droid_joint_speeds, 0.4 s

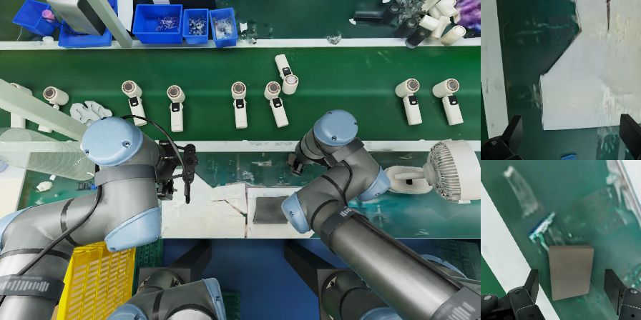R joints -57 -100 -130 -39 90 148, 428 -155 32, 0 0 -100, -90 43 0, 64. L joints -77 -75 -133 -62 90 102, 360 230 140, 0 0 -100, -100 0 0, 88. Camera 263 38 739, 23 1 -97, 0 -100 -1

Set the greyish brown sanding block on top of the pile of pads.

[0.00, -0.07, -0.02, 0.08, 0.00, 0.00, 0.27, 0.00, 0.00, 0.00, 0.00, 0.00, 0.00, 0.00]
